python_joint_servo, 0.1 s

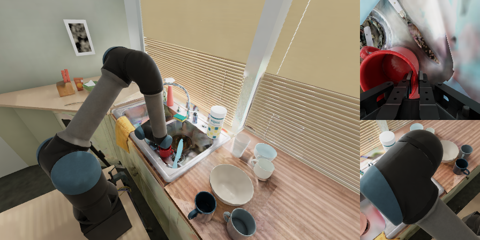R joints -165 -38 121 -174 -91 125, 437 255 72, 3 -1 -100, -94 34 -3, 9. Camera 63 -386 874, 53 60 -59, 77 -64 4
arm.servo_j([-2.872, -0.669, 2.116, -3.042, -1.593, 2.187])
arm.gripper.move(0.009)

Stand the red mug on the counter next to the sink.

arm.servo_j([-2.875, -0.675, 2.119, -3.040, -1.593, 2.183])
arm.gripper.move(0.000)
